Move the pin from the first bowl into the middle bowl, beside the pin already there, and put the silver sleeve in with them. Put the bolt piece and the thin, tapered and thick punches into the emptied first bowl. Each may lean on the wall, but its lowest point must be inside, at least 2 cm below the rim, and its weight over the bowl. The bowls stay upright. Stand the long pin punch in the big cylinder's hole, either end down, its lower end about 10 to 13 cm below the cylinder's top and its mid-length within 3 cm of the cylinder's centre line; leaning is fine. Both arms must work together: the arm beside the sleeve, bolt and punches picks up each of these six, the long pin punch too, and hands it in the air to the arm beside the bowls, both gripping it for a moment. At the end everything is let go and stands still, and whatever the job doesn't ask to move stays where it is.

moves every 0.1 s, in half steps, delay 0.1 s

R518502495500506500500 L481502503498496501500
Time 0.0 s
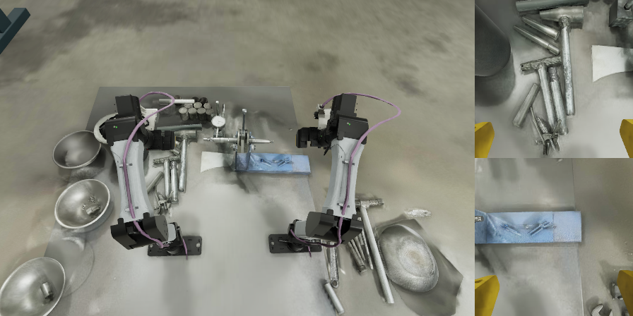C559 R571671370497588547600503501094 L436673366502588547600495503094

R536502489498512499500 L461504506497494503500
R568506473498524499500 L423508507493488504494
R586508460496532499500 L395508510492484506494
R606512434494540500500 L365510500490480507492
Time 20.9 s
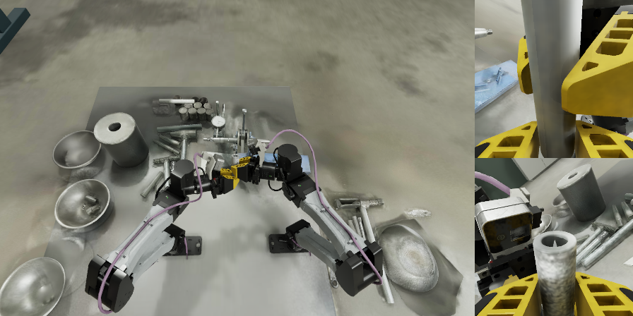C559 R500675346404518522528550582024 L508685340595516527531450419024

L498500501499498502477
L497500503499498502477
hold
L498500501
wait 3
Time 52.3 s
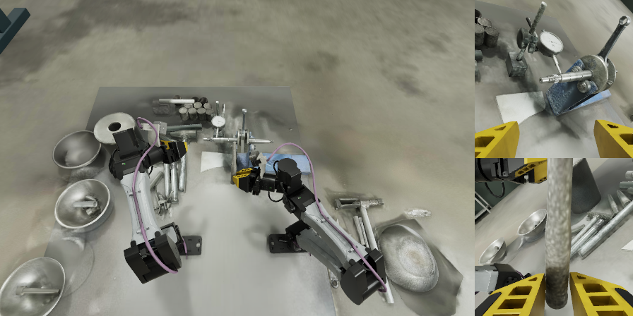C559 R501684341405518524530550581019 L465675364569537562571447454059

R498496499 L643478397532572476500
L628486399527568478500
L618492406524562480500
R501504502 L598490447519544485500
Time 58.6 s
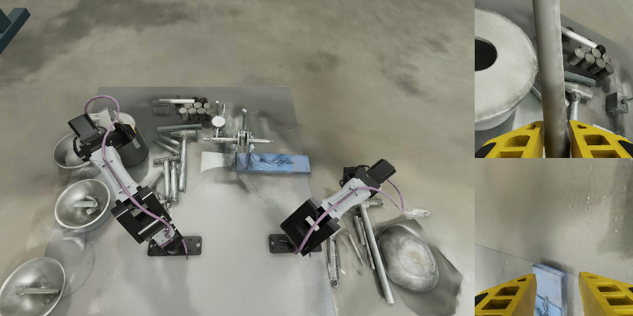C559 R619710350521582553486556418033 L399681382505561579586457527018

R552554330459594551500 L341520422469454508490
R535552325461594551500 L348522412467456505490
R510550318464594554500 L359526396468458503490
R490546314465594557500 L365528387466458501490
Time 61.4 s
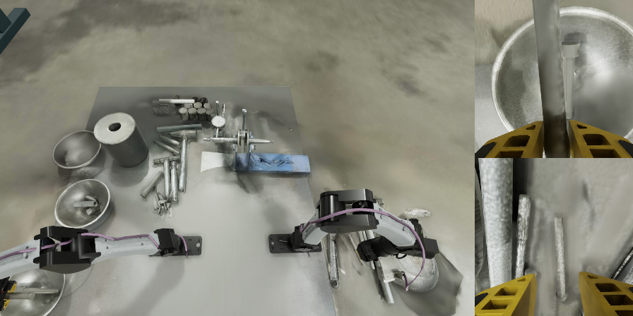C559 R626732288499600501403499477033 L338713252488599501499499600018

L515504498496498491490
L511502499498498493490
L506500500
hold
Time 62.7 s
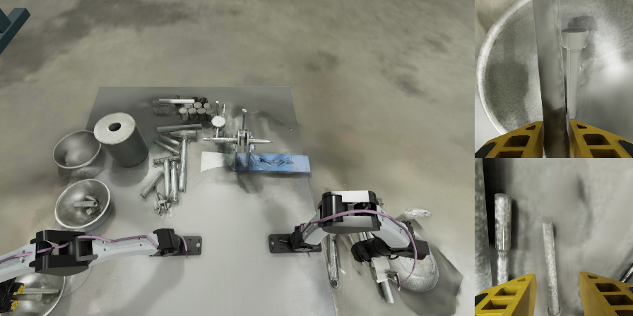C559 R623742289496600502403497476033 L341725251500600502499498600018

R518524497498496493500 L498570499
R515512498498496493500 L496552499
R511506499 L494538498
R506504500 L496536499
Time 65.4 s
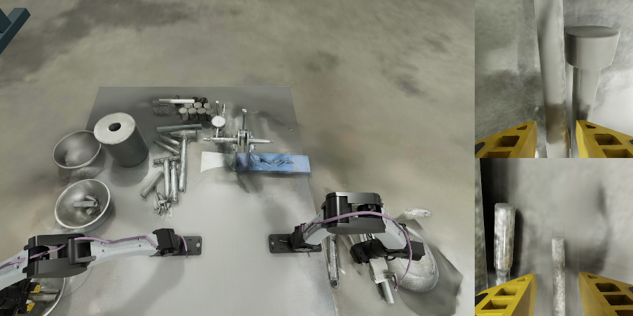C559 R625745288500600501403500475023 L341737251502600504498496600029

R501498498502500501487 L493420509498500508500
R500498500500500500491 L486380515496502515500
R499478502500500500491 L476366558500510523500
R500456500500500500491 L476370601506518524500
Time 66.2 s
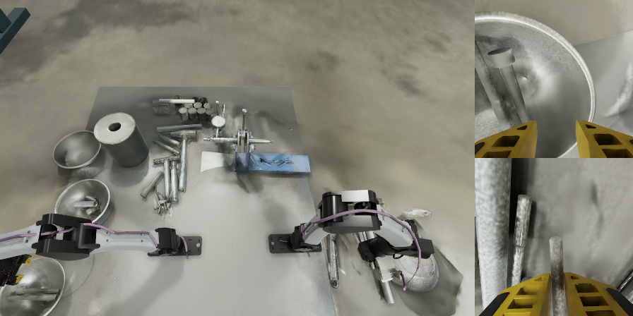C559 R628731290503600500405503470010 L338715278493599510516491598029

R464400642525426472491 L499412674528530535506
R456420664530412467491 L507414674530530535506
R447434672536402462491 L522412674532532534505
R437444673538398461491 L534410674534534534500
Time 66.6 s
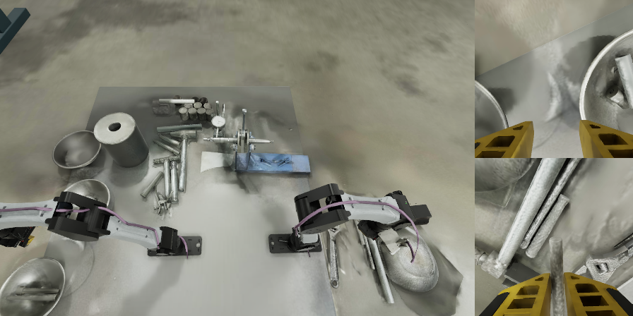C559 R622717315516597516429522433010 L342708306488596523533482592035

R424446668542396460491 L548410669538534534500
R421442665545396457491 L559410666539536532500
R411436656550396456491 L574412660542538528500
R400432650554394457491 L583414654542538526500
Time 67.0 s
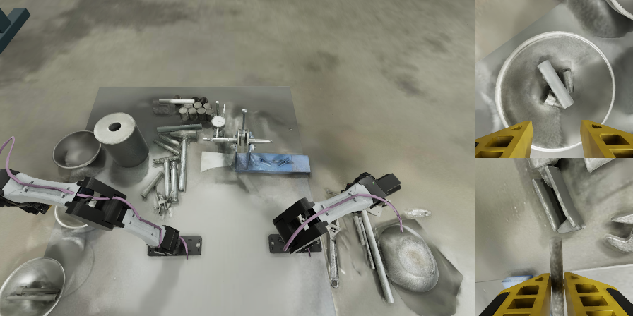C559 R607711340515590542480544413010 L353699332487591540552472581036

R384430638557394460491 L601418645545540523506
R373426628560394463491 L611416639545542523506
R358422612564396466491 L622416628548544520505
R350418599569396469491 L630418620549546518500
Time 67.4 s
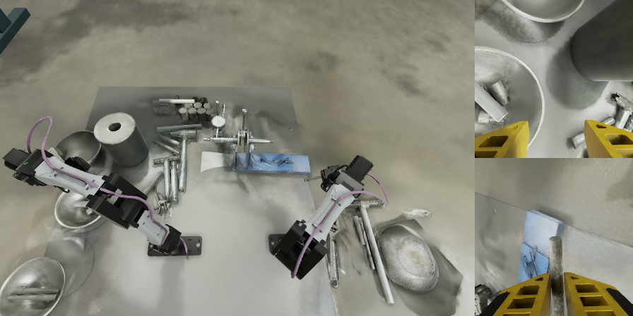C559 R585704359496577564534562429010 L373693353494582556569463562042

R339414577572398472491 L643422605550546514500
R333410561575400477491 L650426594549548512500
R325406538576402482491 L661428576551550510500
R321402523578402489491 L665428565552552506500
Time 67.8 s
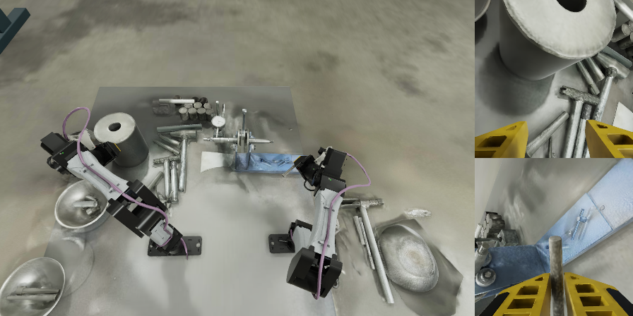C559 R557697367464560572567570475010 L399688367510572569581454536043

R322400498578404495491 L672432546551554504506
R325400480579406501491 L676434533552556500506
R331398452579406508491 L677440512551560498505
R333398435580408512491 L680444496552562494500
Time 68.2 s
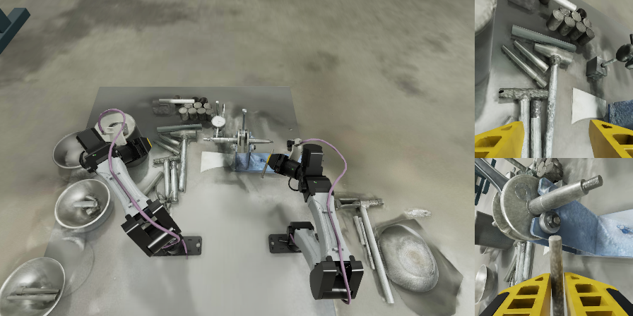C559 R531691364434545561569569523010 L425684371529560574585448508049

R354400422574416517491 L677450477552564492500
R372404416569424521491 L677454460551566489500
R409414431558442523491 L671458438549568487505
R433426442550454522491 L665460424548570484505
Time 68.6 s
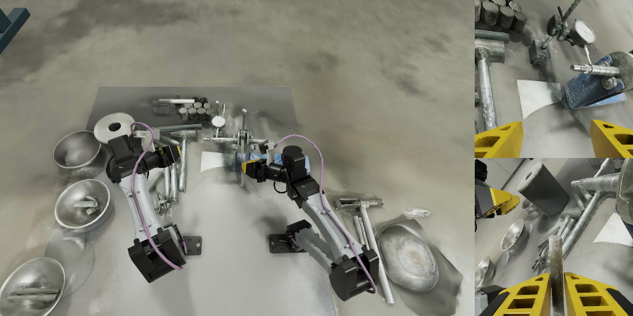C559 R507683352411528535545561565010 L454683365557546569578444473051

R462440464539472517491 L654470404547572480500
R481448480529482514491 L645476391546576478500
R491454489523490513491 L630486391541572478500
R496460493520492512491 L618490396538568482500
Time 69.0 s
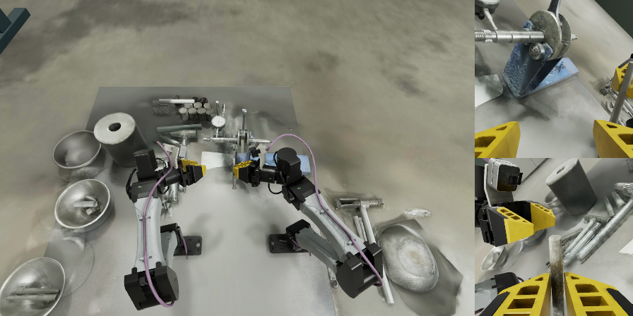C559 R501680347406522526534555577010 L479685349582530548556442440055

R496460493518494511491 L601482437533548484500
R496462493518494511491 L587472472529528487500
R497466495514494508491 L571466512526510489500
R497472495512496508491 L564464532526496491500
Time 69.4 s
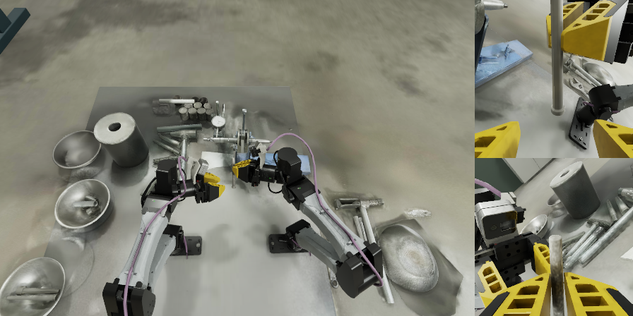C559 R501677346405518525530552580010 L499689335595522522531444423055

R499482498507498504491 L551464541525490492489
R501486498505500504491 L543464539523488492489
R502494501 L522458531526488491494
L510458524524490490500
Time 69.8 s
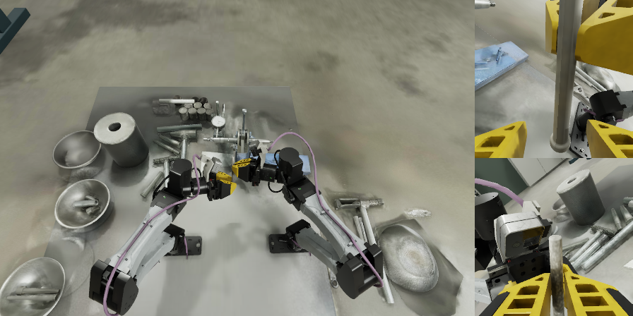C559 R501674345404514524528549582010 L506690339595523523532444424044

L502458515524494490500
L502460509521498491500
L501462504521500491500
L501464502519500493500
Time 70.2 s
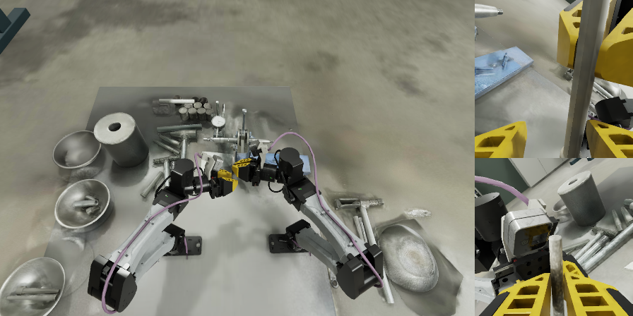C559 R501674345404514524528549582010 L506690341594522526534445424044

L502468501517500492500
L500476500514500496500
L500484500509500496500
L501494498
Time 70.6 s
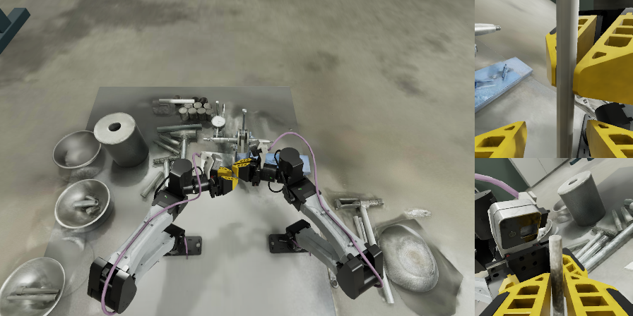C559 R501674345404514524528549582010 L506686341594517528533449420044

hold
hold
hold
hold
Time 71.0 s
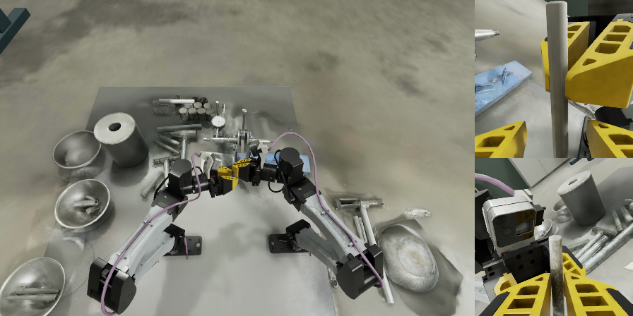C559 R501674345404514524528549582010 L507685341595516528533450420044

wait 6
L502500499498500501460
L502500499498500501460
L502500499500500500478
L500500500500500500487
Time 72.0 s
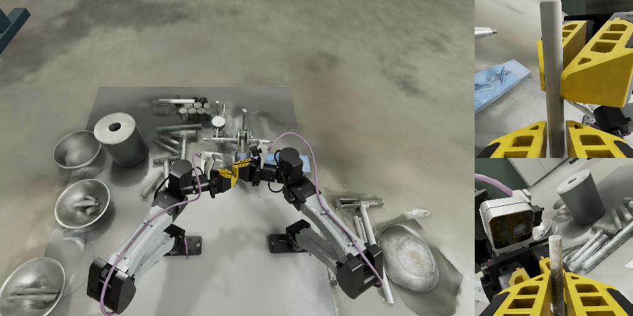C559 R501675345404515524528550582010 L507685341595516528532450420014

L500500500500500500487
L502498501500500500487
hold
L500500500
hold
L500498500
hold
L500500500
R500498500500500500516 L500498500
R500498500500500500516
R519496499500502500513
R538494496 L500498500
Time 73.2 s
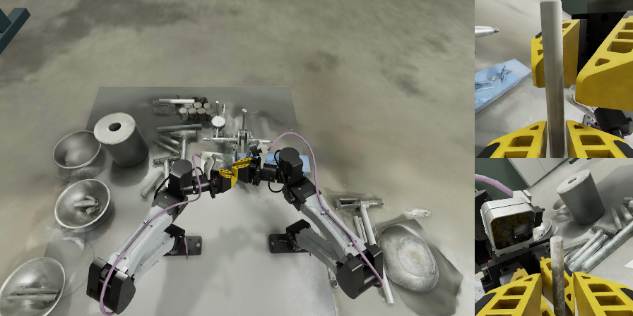C559 R501675346404515524528550582025 L507686341595517528533450420014

R570504518485518500500 L484494500500498500490
R588516533473532499500 L465490500
R605540563452554501500 L437482526498484506490
R612558581438568506500 L418472548495472509490
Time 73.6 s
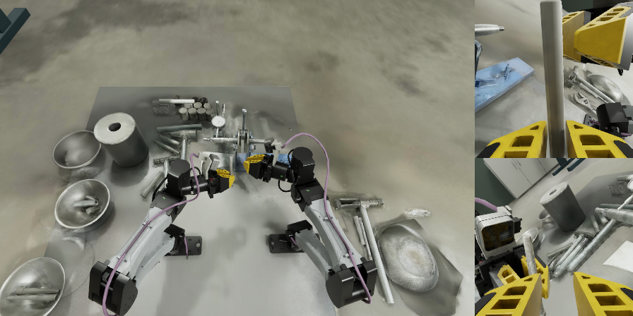C559 R513674352409516539541554574025 L503686342593518531536448422014

R626568585430580514500 L404464581492460512490
R639574583431590518500 L397466602487450515490
R653580568431596524500 L382484610481444517490
R662584554432600527500 L368492608478440521490
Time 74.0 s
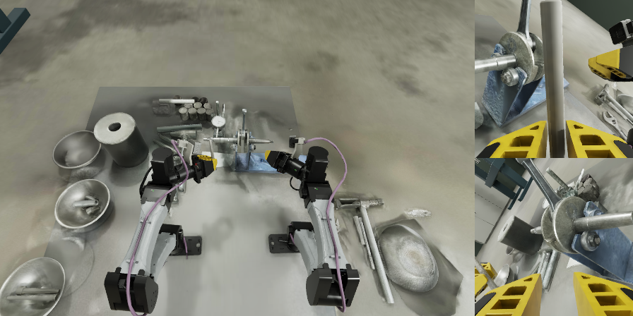C559 R535682366432526569560573532025 L487680357581524554557448437014

R668588531435602532500 L351496595478438521490
R671594513438604535500 L341494584479440521490
R672594488444606538500 L332498567478440521490
R671594469447606541500 L327504553474442520490
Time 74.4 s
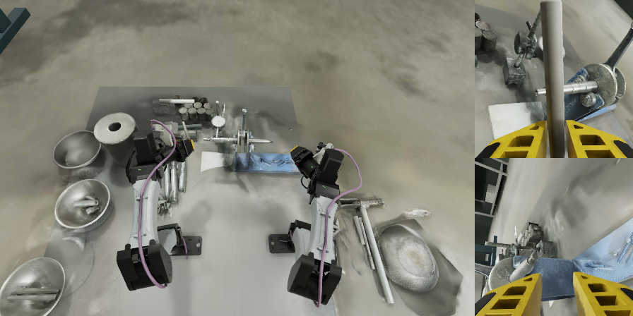C559 R563692373471541586551583477025 L462680375555539573579447469014

R666596443453608543500 L322508533472444517490
R660596425457610544500 L318512520470446517490
R644594401460612545500 L318516499469448514490
R634594386465614544500 L319518485468450512490
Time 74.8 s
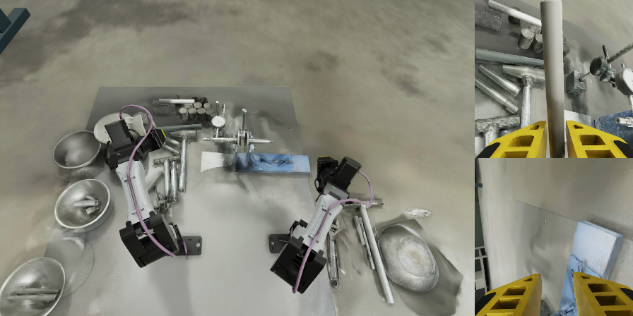C559 R592703366511558581509581442025 L432682383526554580587451505014

R618590367469616543500 L323520463466452509490
R606590353471618544500 L327522451465452507490
R583586336474620542500 L334526433463454504490
R566582325476622541500 L340530420465456500490
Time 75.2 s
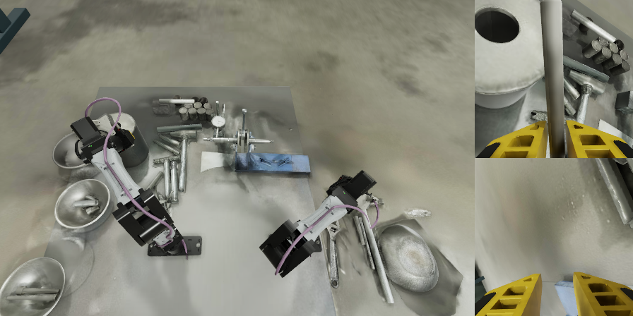C559 R616714343544573552450568446025 L398685378499569573581458541014

R541578325479618538500 L348532403463458498490
R523576330481612536500 L356534393464458496490
R511580364483588531500 L368536380462460494490
R508584396487568525500 L377536368463462490490
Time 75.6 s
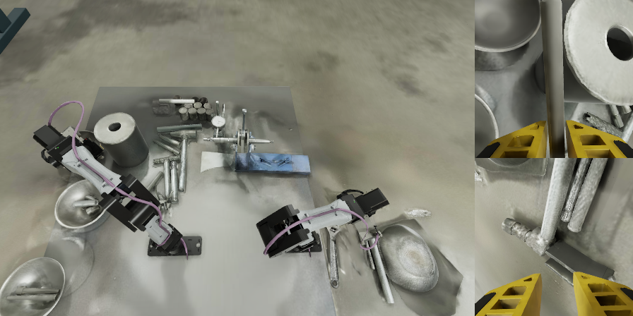C559 R624722320553582521421557477025 L374690365484579560568465564014

R507582438489540518500 L391538357464464486490
R513570462493524509500 L402540348465464484490
R510542478496512501500 L420544340466466480490
R508520486497508497500 L432544335467468478490
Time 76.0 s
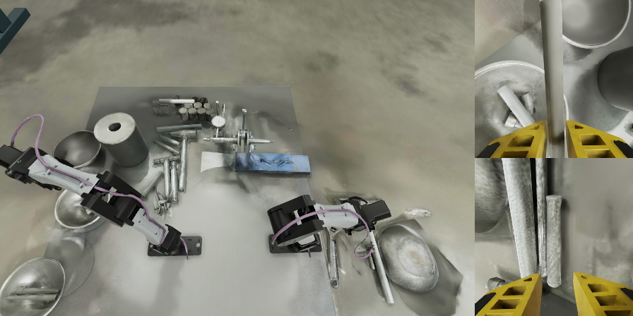C559 R625733310547588507412548493025 L353695342477588541549474583014

R501510490 L449544328469468477490
R494512490495504503500 L460544325470468473490
R489516489495502505500 L478546319473470472490
R486518490494502507500 L489546318474470468490
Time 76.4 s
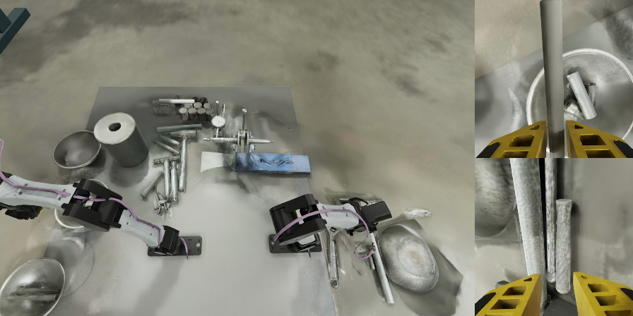C559 R628733310551586506414551496025 L341702315478595524529483594014

R486516490496502507500 L510548318477472464490
R490512493496500505500 L522546319479472463490
R493506496 L537544338483476464490
R493506496 L545540355485480465490
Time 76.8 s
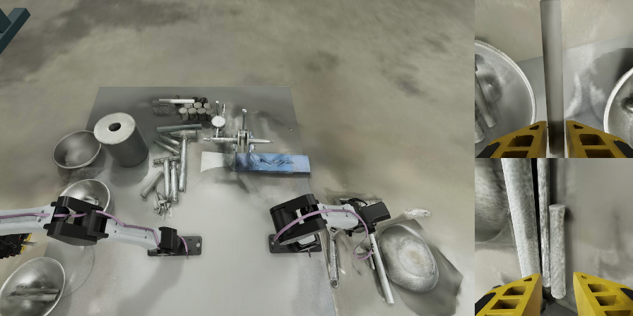C559 R626735309549587505413549495025 L338709281488599508506493600014

R494504498 L547532391490486468490
R496504499 L544524419493492473490
R496502499 L537516456498496479490
L530510481500500484490
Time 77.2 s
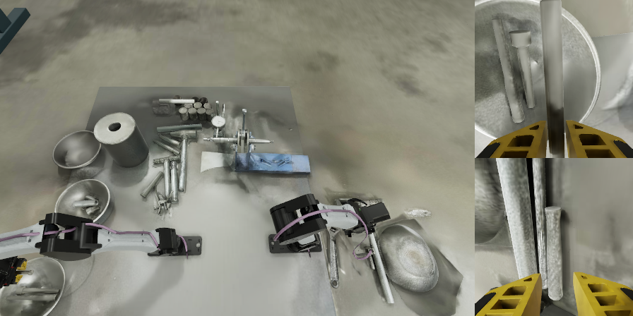C559 R626735309548587504413549495025 L341713266496600503498497600014

L522508494501502488490
L519508497501502488490
L518508497501502488490
L518508497503502488490
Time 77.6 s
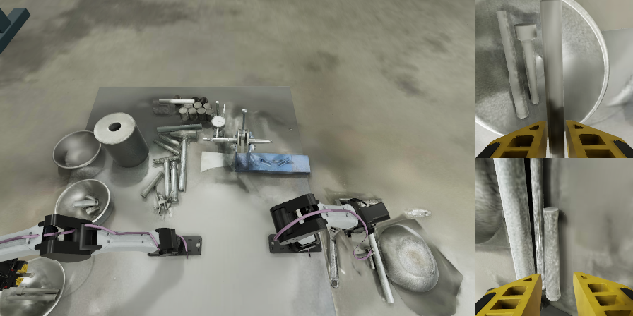C559 R626735309548588504412548495025 L342713265498600502498498600014

L515508498503500490490
L513506497502500494490
L507502498
L504502499
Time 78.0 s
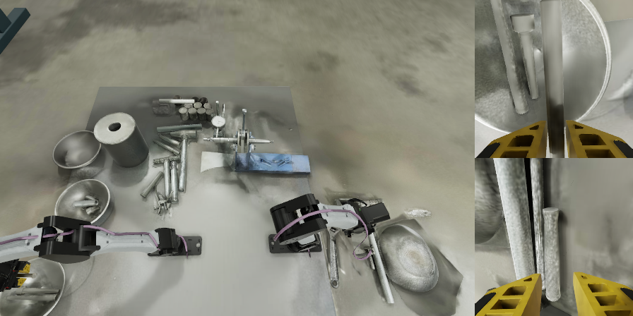C559 R626735309548588504412548495025 L344713265501600503498497600014

hold
hold
hold
hold
hold
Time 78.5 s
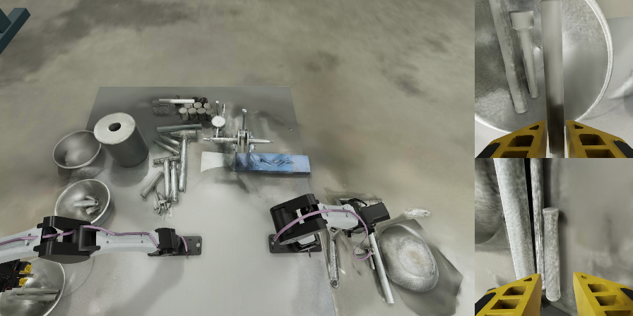C559 R626735309548588504412548495025 L344714265503600504498496600014

L499496498
L496496499
L496494499
L496494499
L496494499
R510510503 L496512499
R518520503 L495528496
R522528504 L497562495
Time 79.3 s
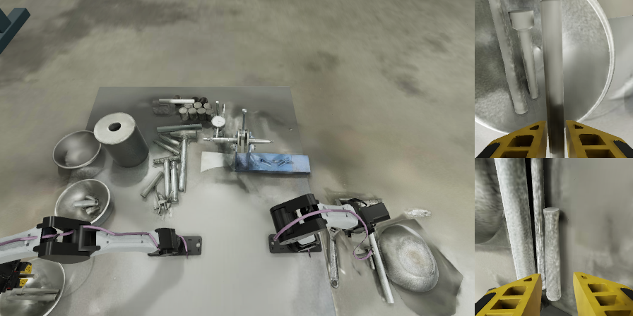C559 R626736309548588504412548495025 L345716265503600504498496600014

R524528505 L496580493499500502490
R522516504 L491582493498500506490
R518504503502500494500 L486576492497500512490
R513500504502500494500 L481556493496500513490
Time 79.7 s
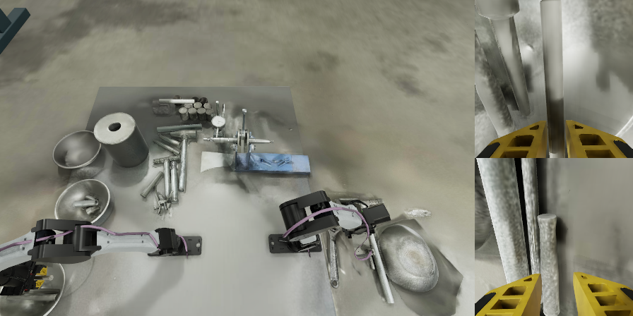C559 R628740309546588504412547495025 L347731265509599505498495600014

R508500502 L479538494496500513490
R506502502 L477520494496500513490
R504502501 L483518495497500512490
R504502501 L490512497498500506490
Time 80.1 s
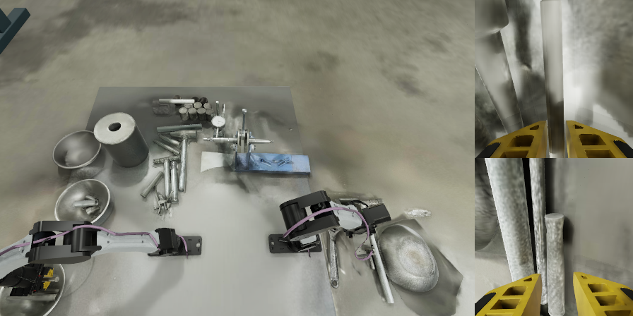C559 R629739309548588504413548495025 L346739265505600504498496600014

L492504498
L494496498499500504514
L496496499499500504512
L498496499499500502510
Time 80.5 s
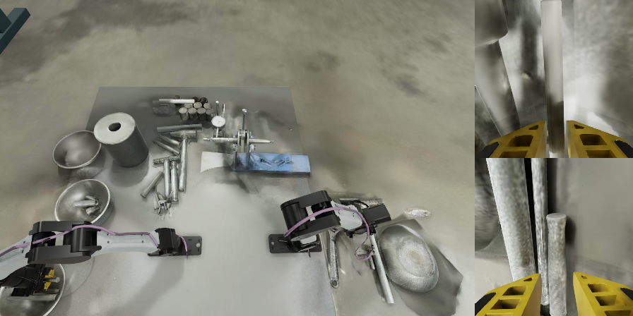C559 R629740309548587504413549495025 L345741264504600504498496600025

L500496500
L500496500
L500496500
L500496500
L500496500
hold
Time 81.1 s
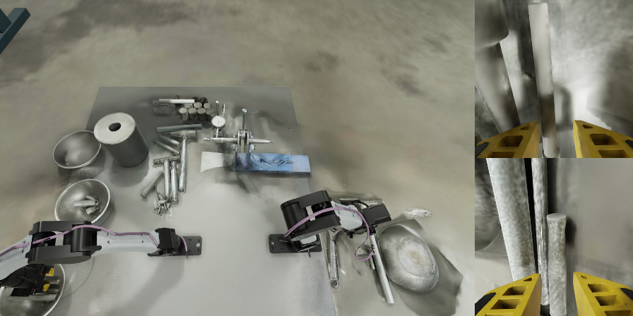C559 R629740309548587504413549495025 L345741264503600504498496600025

hold
hold
hold
hold
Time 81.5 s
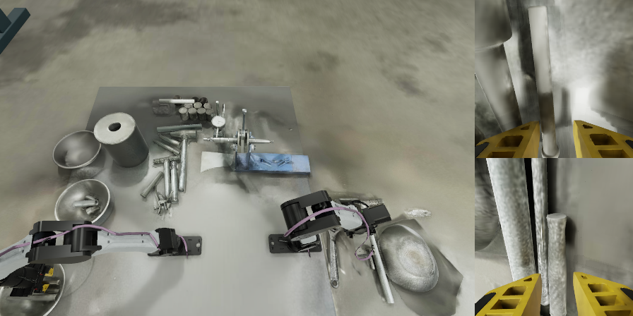C559 R629740309548587504413549495025 L345740264503600503498497600025

hold
R498506499
R498510499
R501512498
R506510500
R510506501
R512506503
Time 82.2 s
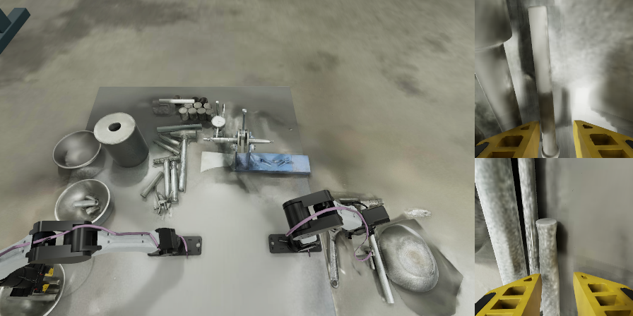C559 R629742309547588504412547495025 L345740264503600503498497600025

R512506503
R512508503
R508506500
R504504499
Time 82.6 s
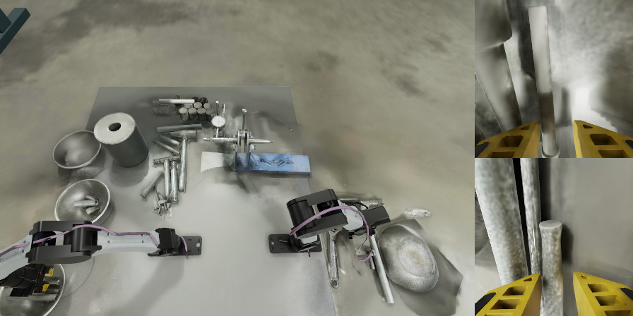C559 R630743309548588504413548495025 L345740264503600503498497600025

R501504498500500500475
R498504499500500500475
R496504501499500502485
R496504501499500502485
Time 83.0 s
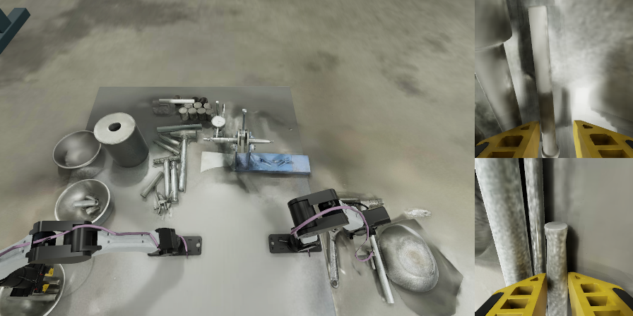C559 R631743309549587504413549496016 L345740264503600503498497600025

R496504501499500502485
R496504499
R494494500
R492486500
R490476499
R490468497
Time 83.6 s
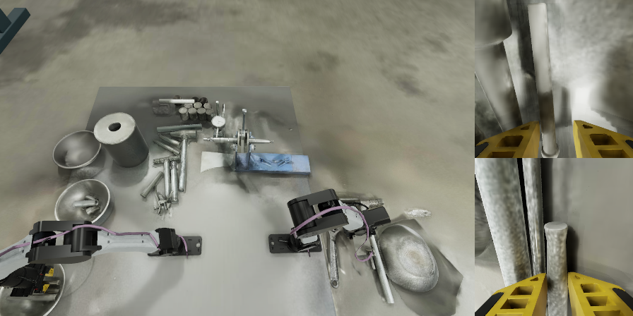C559 R630743309548588504412548495016 L345740264503600503498497600025

R498468499
R510468503
R517470505502500492490
R522470504503500490490
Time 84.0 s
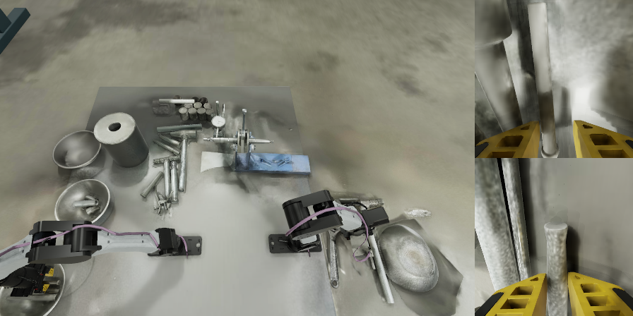C559 R627743308544590503410544495016 L345740264503600503498497600025

R524468505503500488490
R525468507503500488490
R523472506503500488490
R515482504502500492490
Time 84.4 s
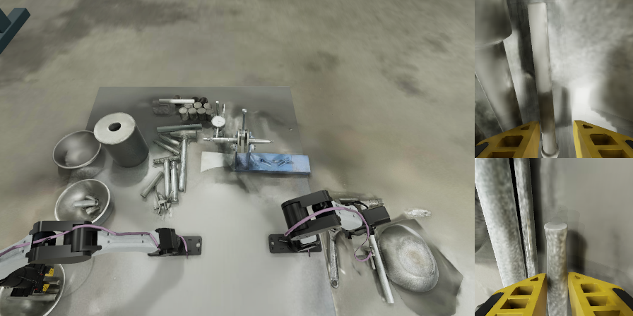C559 R628740308546589504412546495016 L345740264503600503498497600025

R506494502
R504498501
hold
R504498501
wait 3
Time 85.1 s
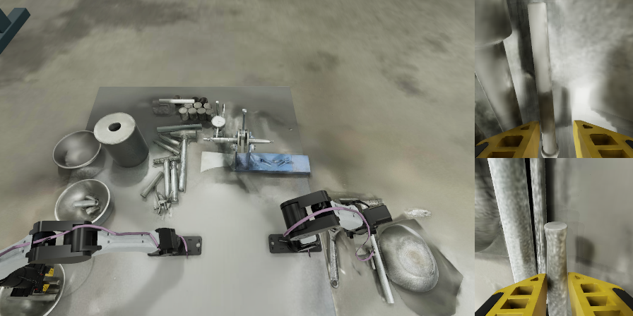C559 R629739309548588504412548496016 L345740264503600503498497600025

hold
hold
hold
hold
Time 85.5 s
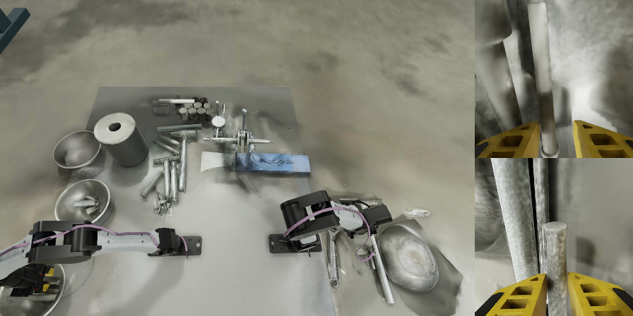C559 R630739309548587504413549496016 L345740264503600503498497600025

R500482500 L500480500
R498462499 L500460500
R498422506500496500490 L497418503
R494396513499492502490 L490382506499502504500
R472394548500466500490 L484370541503508511500
